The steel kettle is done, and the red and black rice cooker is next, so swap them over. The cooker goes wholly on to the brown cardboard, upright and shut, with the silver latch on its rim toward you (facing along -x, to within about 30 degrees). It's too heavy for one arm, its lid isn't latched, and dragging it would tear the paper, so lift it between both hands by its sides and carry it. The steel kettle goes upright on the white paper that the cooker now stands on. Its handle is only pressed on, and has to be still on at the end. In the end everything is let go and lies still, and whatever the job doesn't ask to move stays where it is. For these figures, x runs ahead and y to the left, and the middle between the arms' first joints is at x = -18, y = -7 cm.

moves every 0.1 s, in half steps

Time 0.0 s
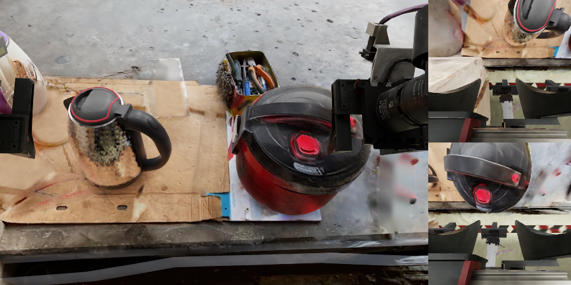C554 R567605323498588548600500504087 L428603314495588546600502506087

R492500506502496501493
R484500510504492501493
R461500521507478504500
R441498533511468506500
R422498538514458509500
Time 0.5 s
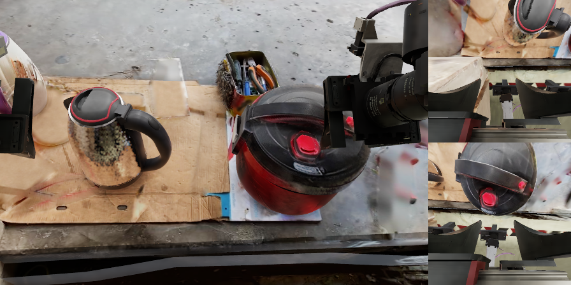C554 R562604327492586551599501514081 L428603314495588546600502506087

R413500539513452511500
R435502525510464509500
R431502524510462509500
R422500525512458508500
R432500520510464508500
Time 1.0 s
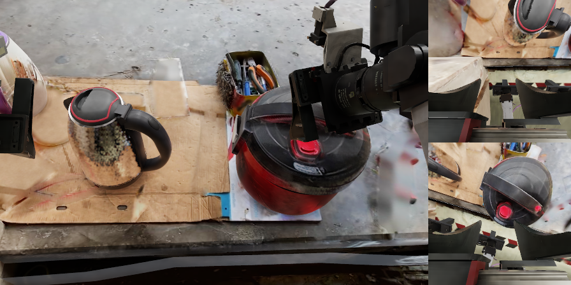C554 R550603333477581554594503535081 L428603314495588546600502506087

R428500514510462508500
R419498515512458508500
R431498511510464508500
R426498507510462509500
R418498507511460510500
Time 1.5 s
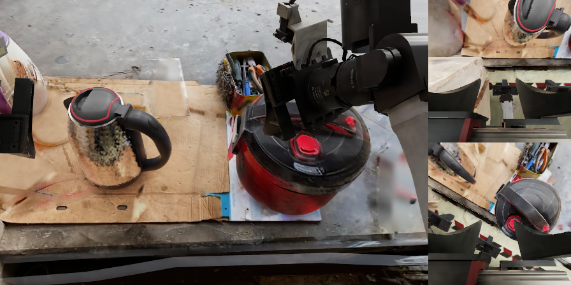C554 R536602336460575553582503557081 L428603314495588546600502506087

R429498506510466509500
R424500500510462509500
R418498500511460510500
R427498497508464507500
R425508503508464509500
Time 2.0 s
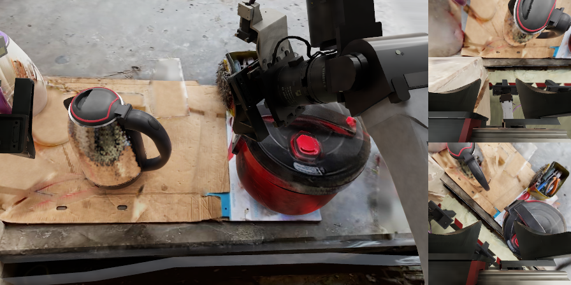C554 R522602338445569548568502573081 L428603314495588546600502506087

R420516512511462512500
R434516508507468511500
R440534510503468511500
R438542522506470513500
R436548521504470512500
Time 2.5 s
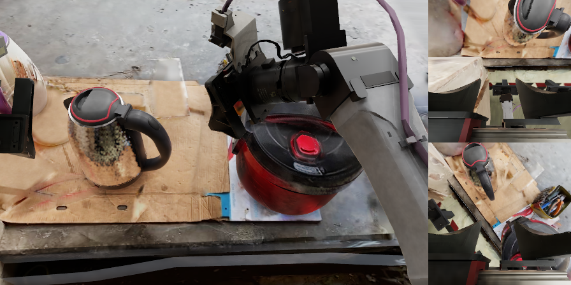C554 R510607343433561542554501584081 L428603314495588546600502506087

R438560515500468513500
R438562515501468515500
R439564513503466516500
R441564506501468515500
R448558500502470513500
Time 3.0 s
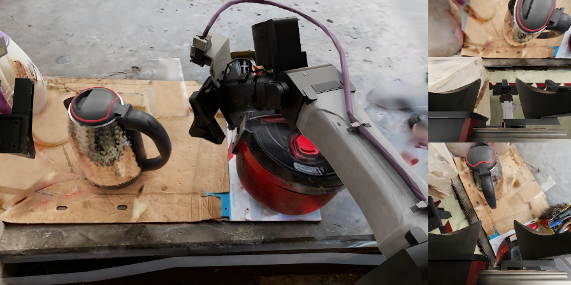C554 R500620349423554533540502592081 L428603314495588546600502506087

R453548495502472513500
R460540493503476511500
R467530491501480509500
R470526488499482508500
R473522491502484507500
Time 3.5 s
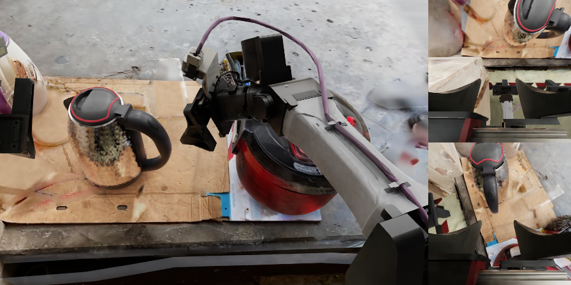C554 R495626350417549526531502595081 L428603314495588546600502506087

R476522490502484507500
R476522490500486506500
R478522491500486506500
R478520491500488506500
R480518489501488504500
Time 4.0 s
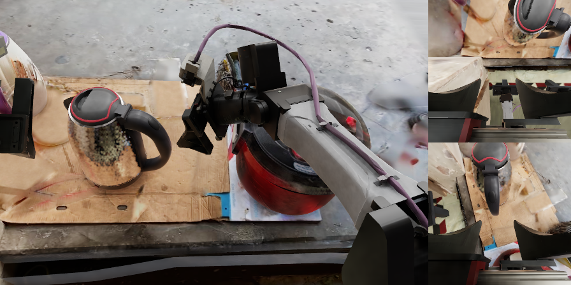C554 R493629351415547523527502596081 L428603314495588546600502506087

R482514490499490504500
R484510491499490504500
R486508491499492504500
R486506491499492502500
R488506492499494502500
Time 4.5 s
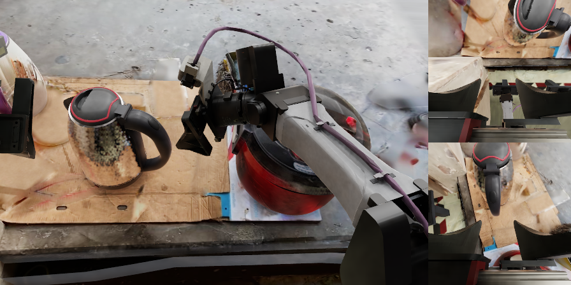C554 R493630350414547521525502597081 L428603314495588546600502506087

R488504492499494502500
R488504492499494502500
R488504492499494502500
R488504492499494502500
R488504492499494502500
R488504492499494502500
R489504494
R493504496
R496502499
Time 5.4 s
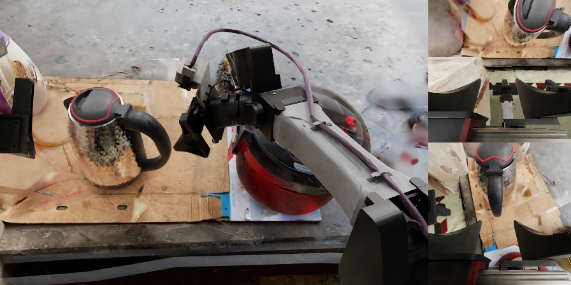C554 R491631349413546519523503597081 L428603314495588546600502506087

hold
hold
R491506501
R485512501
R470530503499498497500
R461544504496500494500
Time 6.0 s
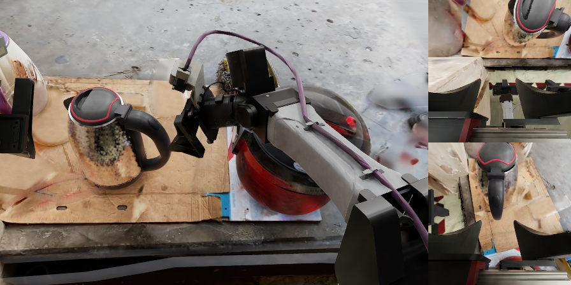C554 R487633350413545518520501598081 L428603314495588546600502506087

R449556508494502492500
R447560514494504492500
R448556517496506492500
R450550517496508492500
R454534518497508495500
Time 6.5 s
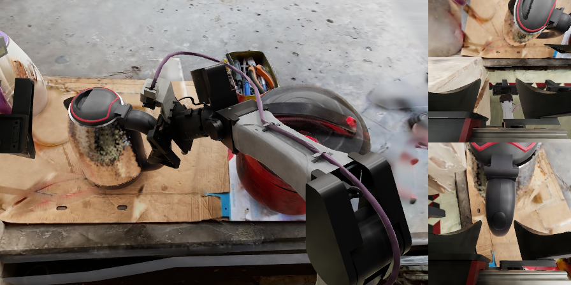C554 R475646350414550513517503599081 L428603314495588546600502506087

R457524522499508497500
R463508528503508499460
R468496527504508501460
R477488526504508501460
R483484520504508501460
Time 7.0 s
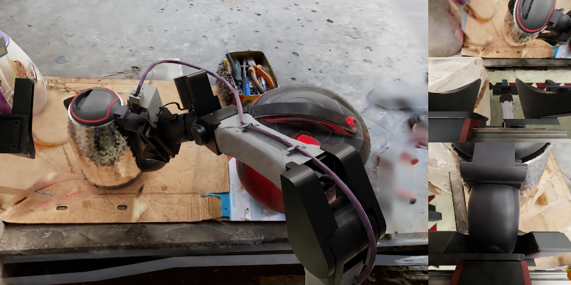C554 R470652352415551514518503598037 L428603314495588546600502506087

R487484515504506501464
R487484515502506501464
R489484515502506501464
R489484515504506501490
R489482513504504501490
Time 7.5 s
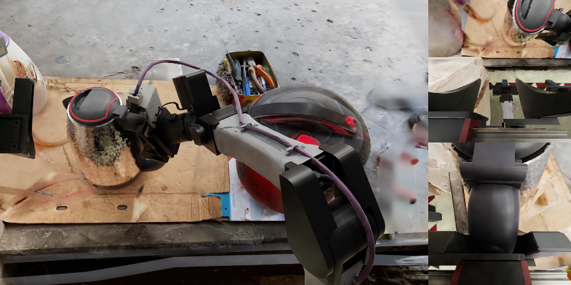C554 R469652352415551514519503598037 L428603314495588546600502506087

R491482514
R491472514503506503490
R489462513504506506490
R489440513505506510490
R489418513506506515490
R489394513506506519490
R489368513509506524490
R491346514512506527490
R493350515515504526490
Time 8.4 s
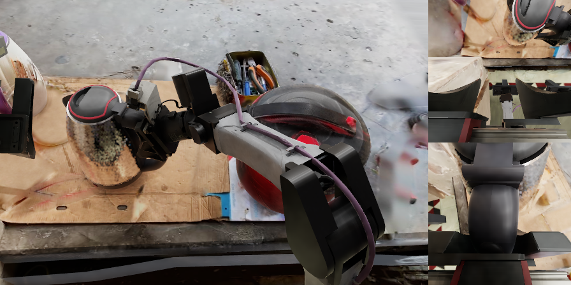C554 R468650351414550514521508598037 L428603314495588546600502506087

R494358513517504525490
R494338513521502526490
R494342513521502526490
R494344513523500525490
R494350513525500525490
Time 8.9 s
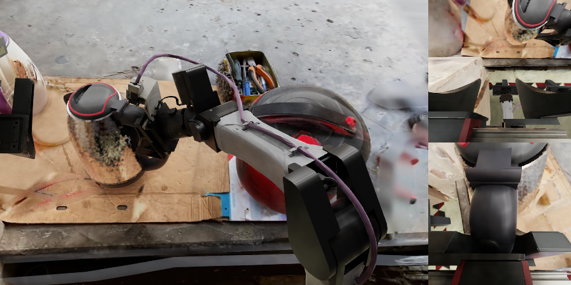C554 R468648351414549514522511597036 L428603314495588546600502506087

R494352513526498523490
R494352513526498523490
R494352513526498523490
R494352513526498523490
R493352515528498524490
R493352515528498524490
R493352515528498524490
R494352513526498523490
R494352513526498523490
R493352515528498524490
R500500500500500500490
hold
R501494503
R503492505
R504492506
R504488506
R504484508503502503490
R503474509506502506490
R503464511508500507490
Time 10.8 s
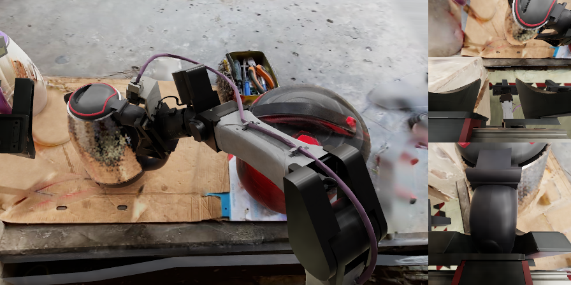C554 R468648351414549514522512597036 L428603314495588546600502506087

R502452513511500510490
R501438515515500513490
R501426515518500516490
R499414516520498517490
R499396516521498520490
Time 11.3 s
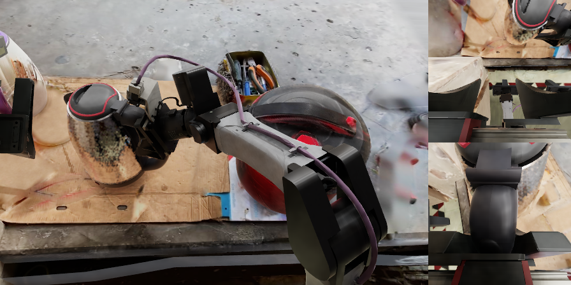C554 R468648351414548514522511597036 L428603314495588546600502506087

R498380518524498523490
R498358518525500525490
R499336516526500530490
R499338516527500528490
R499340516527498528490
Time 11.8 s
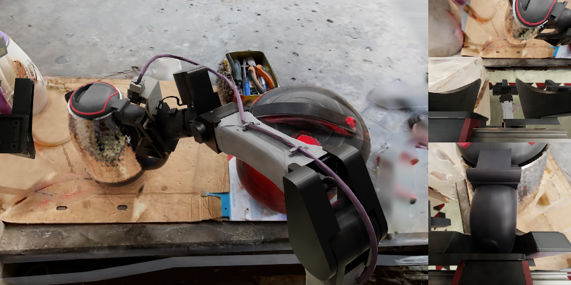C554 R468648351414548515523512597036 L428603314495588546600502506087

R497340516529498526490
R497340516529496526490
R497340516529496526490
R497340516529496526490
R497340516529496526490
R497340516529496526490
R497340516529496526490
R497340516529496526490
R496348513530498525490
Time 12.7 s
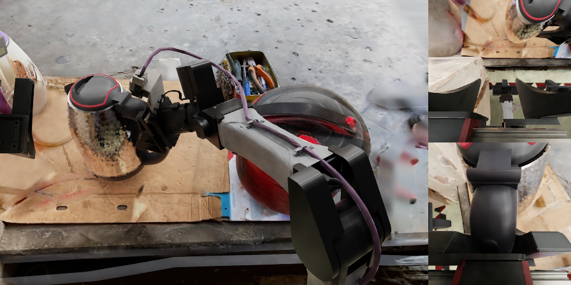C554 R468642353412544517523510597036 L428603314495588546600502506087

R496344505528498524490
R494358498520498521490
R502370494513502517490
R511376493508506513490
R528368492507510511490
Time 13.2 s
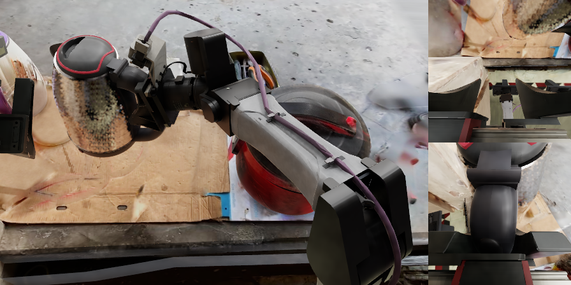C554 R468622353408535519523507597036 L428603314495588546600502506087

R536352493511514510490
R544338494514518509490
R549330493516520508490
R552332494517522506490
R556342495517524506490
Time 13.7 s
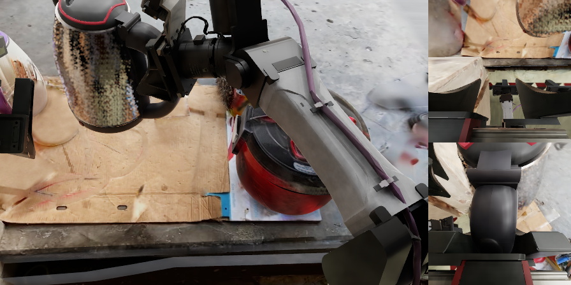C554 R476597351410533527531508595036 L428603314495588546600502506087

R572360499515528505490
R585376499514532502490
R606390499512538502490
R620396502513542500490
R613408502513540500490
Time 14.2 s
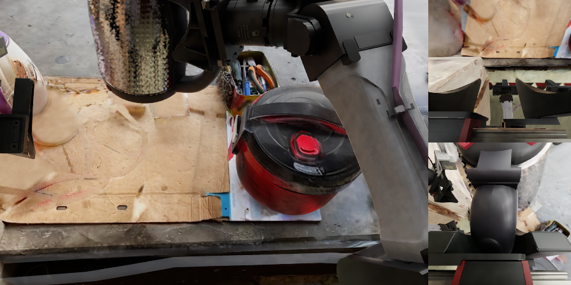C554 R495577350416533543548507588036 L428603314495588546600502506087

R602420502513536500490
R589430500513532500490
R561454501509522499490
R562462504509522499490
R574466505507524498490
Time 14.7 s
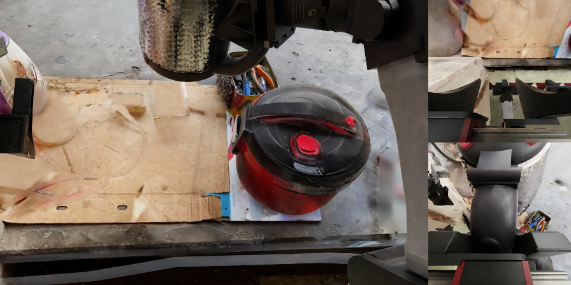C554 R510568350424531556561505579036 L428603314495588546600502506087

R589466504507528498490
R566466503509522499490
R565470502511520497490
R571474500507520498490
R586478501507524498490
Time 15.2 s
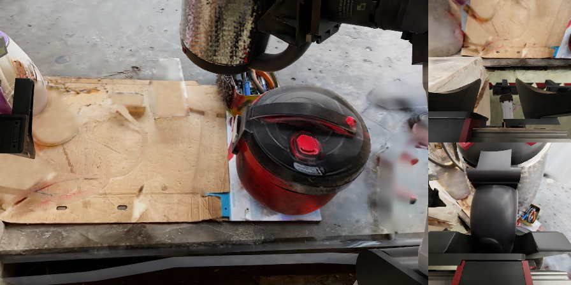C554 R526565351432531566571506570036 L428603314495588546600502506087

R570478504509520497490
R568482504508518494490
R573484503508518494490
R584486507508520494490
R568492512506518494490
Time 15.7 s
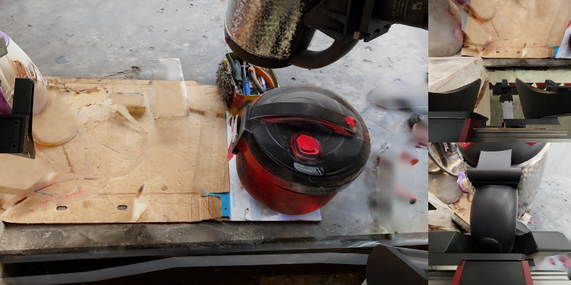C554 R542562352442530576580506559036 L428603314495588546600502506087

R568492510506518494490
R574494512506516494490
R587500516504520495490
R570504519502516494490
R568514529500514494490
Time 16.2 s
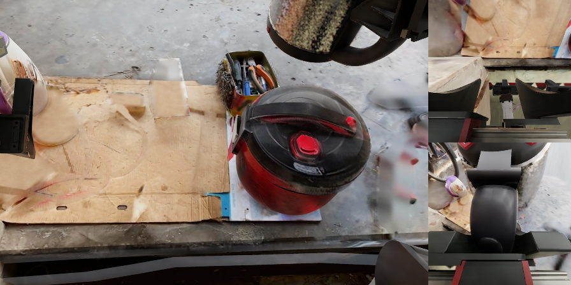C554 R556558351452527583587503549036 L428603314495588546600502506087

R574524537497514495490
R591534545495516496490
R575534542495514496490
R574536543495514496490
R576536544497512497490
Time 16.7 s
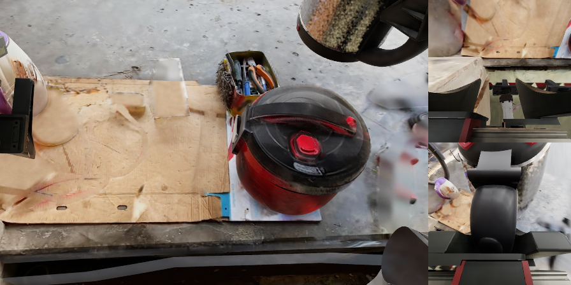C554 R568560354459528587591504542036 L428603314495588546600502506087

R590536547497514497490
R574536543497512495490
R576540544495512496490
R579538543497512497490
R594538548497514497490
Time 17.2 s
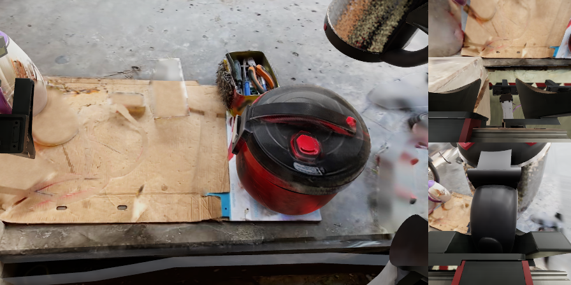C554 R583563358467528590594504533036 L428603314495588546600502506087

R579536543497512497490
R577540540497512495490
R577542540497512495490
R589544544497514495490
R591566549494512498490
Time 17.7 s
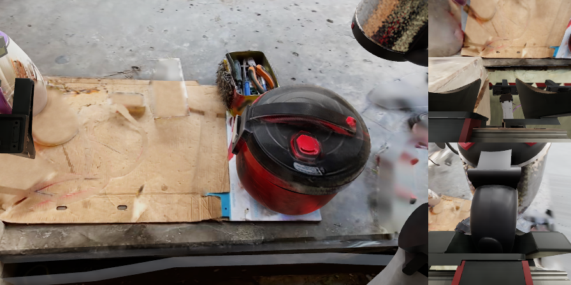C554 R597566363475526593597502526036 L428603314495588546600502506087

R589582555494508500490
R576584550492506499490
R564598549489502501490
R556608552491498501490
R555612550491496501490
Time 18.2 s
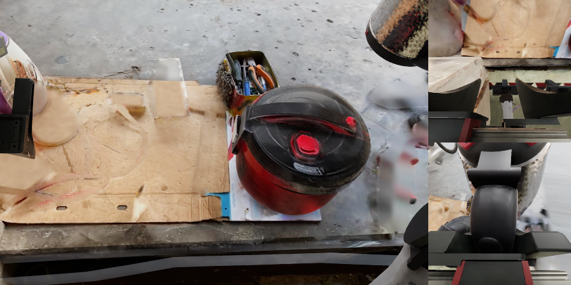C554 R609577371477526594597501524036 L428603314495588546600502506087

R551616544491496503490
R549614544491496501490
R543610542491496501490
R534618537491494501490
R529622535493494502490
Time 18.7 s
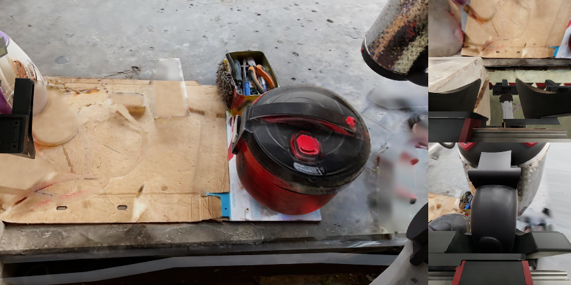C554 R616592378475526593597501526036 L428603314495588546600502506087

R524618529491494501490
R516610522491494503490
R513596519493494502490
R510586516493496502490
R506580513493496502490
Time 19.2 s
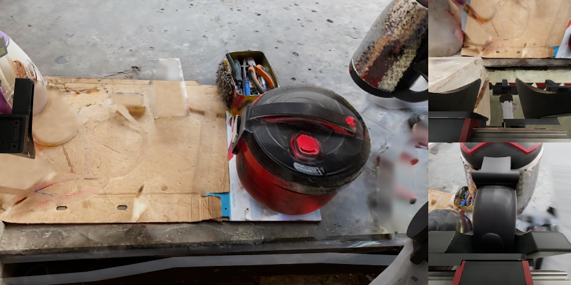C554 R618604381472527592596501529036 L428603314495588546600502506087

R506574513493496502490
R507568511493498502490
R505564510493498502490
R505564510493498502490
R505566510493498502490
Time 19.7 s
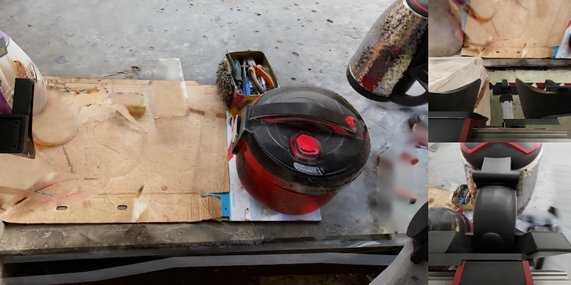C554 R619608382471527592596501530035 L428603314495588546600502506087

R503568509493496502490
R503566509492496504490
R503560509492498504490
R503556509492498504490
R502550507493498502490
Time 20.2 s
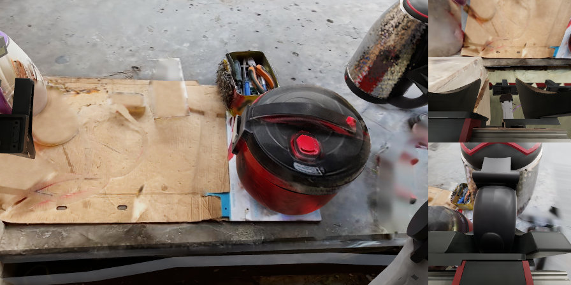C554 R619610382470527592595501530035 L428603314495588546600502506087

R502550507493498502490
R502550507493500502490
R502550507492500504490
R503550505492500504490
R503548505492500504490
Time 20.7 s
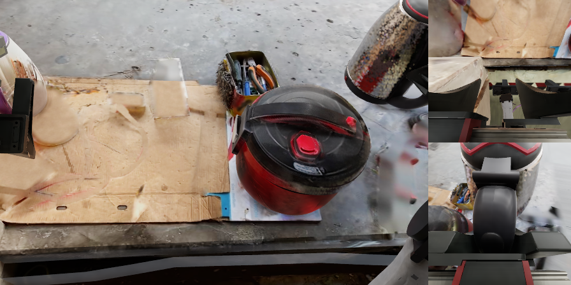C554 R619611382470527592595501531035 L428603314495588546600502506087

R501548504492500504490
R502546507492500504490
R502546507492500504490
R503544505494500504490
R502544507494500504490
R501546504492500504490
R501546504492500504490
R501546504492500504490
R501546504492500504490
R500500500500500500490
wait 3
R500510500
R500518500498500499490
R500544500494500500490
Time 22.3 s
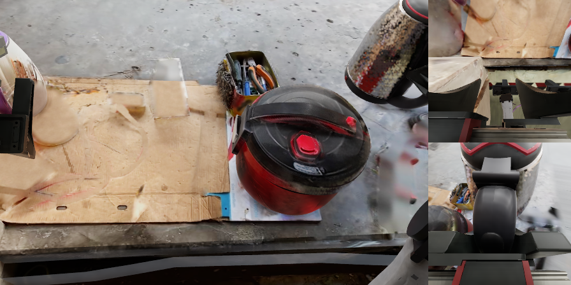C554 R619611382470527592595500531035 L428603314495588546600502506087

R500570500490500499490
R500596500484500499490
R500612500482500498490
R501622503480500496490
R501634503478500497490
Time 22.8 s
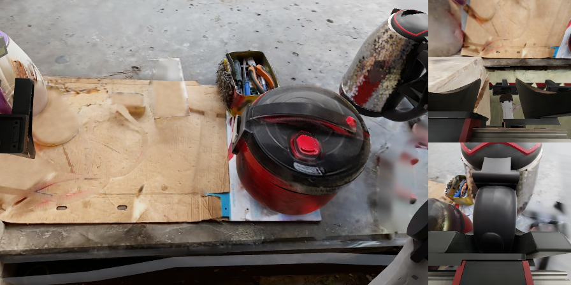C554 R619622381471532590595501531035 L428603314495588546600502506087

R503636503478500497490
R501632504480500498490
R496618505482498496490
R491604503484498497490
R486592504486496498490
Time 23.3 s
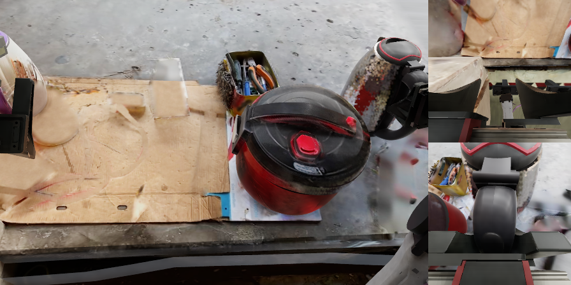C554 R622637380473540587596502529035 L428603314495588546600502506087

R484586505488496498490
R482574504489496501490
R480572502489496503490
R480572502487496502490
R480572502489496503490
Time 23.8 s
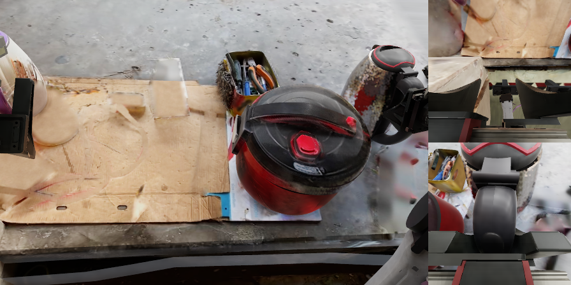C554 R622642381474543586596501529035 L428603314495589546600502506087

R480570502489496501490
R481570500489496503490
R481570500489496503490
R480570502489494503490
R479566499489494503490
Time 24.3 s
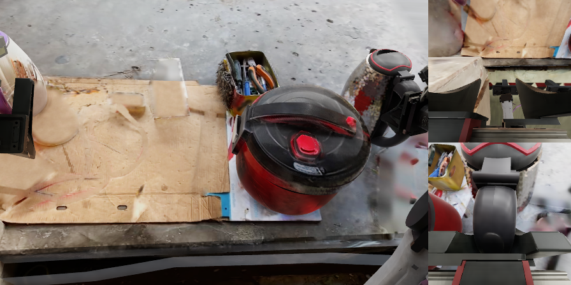C554 R622645381474544586596500529035 L428603314495589546600502506087

R479568499489496503490
R479568499489496503490
R479568499488496504490
R479568499488496504490
R479566499488496504490
R479568499488496504490
R479566499488496504490
R477566499488496504490
R479566499488496504490
R479566499488496504490
R479566499488496504490
R477566499488496504490
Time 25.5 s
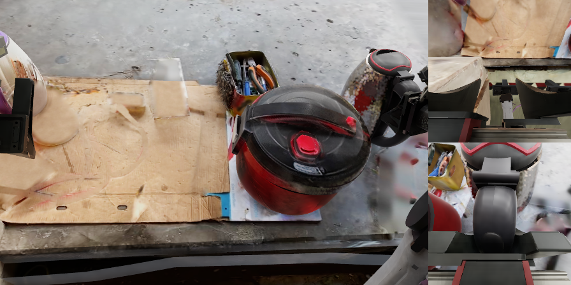C554 R622645381474544586596499529035 L428603314495589546600502506087

R479568499488496504490
R480564498486496504490
R480564498486498504490
R480562498486498504490
R480564496485498506490
R480562496485498506490
R480562496485498506490
R480562498485498506490
R480562496485498506490
R482562496485498506490
R482562496485498506490
R480562498485498506490
R500500500500500500490
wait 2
R498504499
R497506501 L505504510501504498500
R497510501 L508508520503508497500
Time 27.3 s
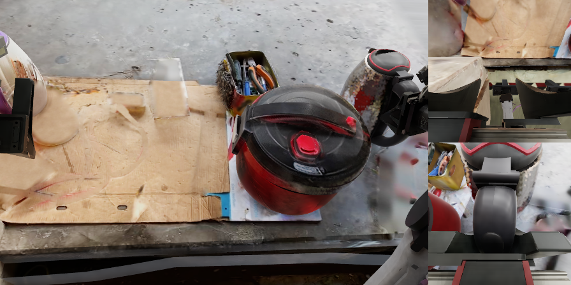C554 R622645381474543586595498530035 L428603315495588547600502506087

R496520501495498503490 L521518545507518492500
R493528502492498504490 L534528564508528488500
R493528502494498504490 L532528549504526489500
R493534502492498506540 L541530549504530489500
R492542504489498507540 L547530556509534486500
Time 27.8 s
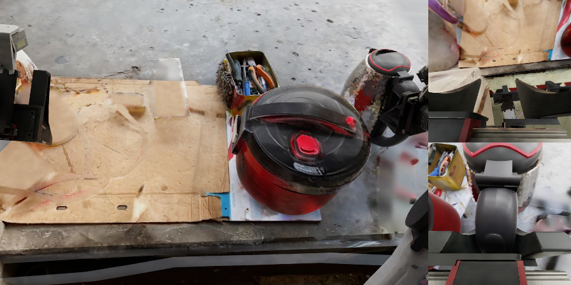C554 R622644382473542587595498531056 L431606325505585553600498494087

R492546504489498507534 L547528556509534486500
R492566499485500508500 L552536553507536485500
R493580496482504509500 L556536559511540485500
R496584494480504508500 L551530549509536486500
R496588494480504508500 L556534546509538486500
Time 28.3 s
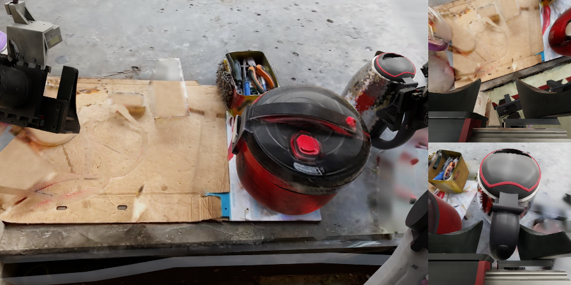C554 R622641383471539587594496533074 L439612337522579557596492474087

R494592492480504508500 L563534550513540485500
R494592492479504508500 L556530540511534487500
R495592484478504510500 L561534537509538486500
R497588476478504510500 L566534543511540485500
R497590476478504510500 L557530531509534486500
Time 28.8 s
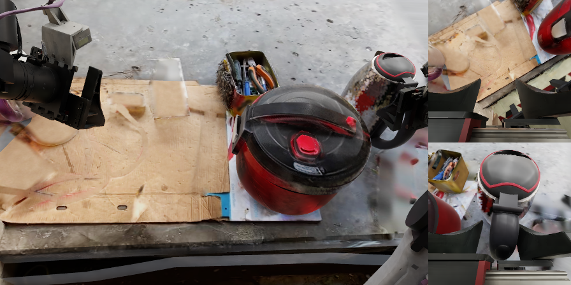C554 R622641383471539587594495533074 L447617346537572559589490456087

R504578457478506510500 L563534527509538486500
R508566437477506511500 L569534533516542484500
R512550420477506511500 L581538535518548483500
R524520413484506505500 L585546528517550480500
R527496412489506501500 L587544523519550481500
